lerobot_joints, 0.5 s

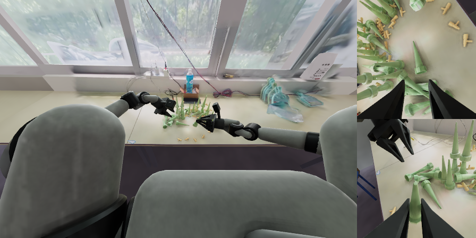R joints -33 68 -63 -114 59 -13 -25, 461 -58 118, 40 89 -22, 86 -45 -26, 15. L joints -24 54 -25 -114 -5 -8 -69, 511 98 123, 8 -62 -78, -83 40 -40, 32. Torso joints 549. Base. Camera 66 57 531, 70 0 -71, 0 -100 0
{"right_j1.pos": -32.7, "right_j2.pos": 67.8, "right_j3.pos": -63.0, "right_j4.pos": -114.1, "right_j5.pos": 59.4, "right_j6.pos": -12.7, "right_j7.pos": -25.3, "right_grip.pos": 16, "left_j1.pos": -24.0, "left_j2.pos": 54.1, "left_j3.pos": -24.8, "left_j4.pos": -113.6, "left_j5.pos": -4.7, "left_j6.pos": -7.8, "left_j7.pos": -69.4, "left_grip.pos": 36, "t1.pos": 549.4, "forward.pos": 0.0, "left.pos": 0.0, "turn_left.pos": 0.0}

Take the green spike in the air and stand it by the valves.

{"right_j1.pos": -34.1, "right_j2.pos": 67.1, "right_j3.pos": -64.9, "right_j4.pos": -114.6, "right_j5.pos": 51.7, "right_j6.pos": -9.9, "right_j7.pos": -19.1, "right_grip.pos": 11, "left_j1.pos": -29.4, "left_j2.pos": 46.8, "left_j3.pos": -25.8, "left_j4.pos": -102.2, "left_j5.pos": -19.7, "left_j6.pos": -26.3, "left_j7.pos": -75.0, "left_grip.pos": 36, "t1.pos": 549.4, "forward.pos": 0.0, "left.pos": 0.0, "turn_left.pos": 0.0}
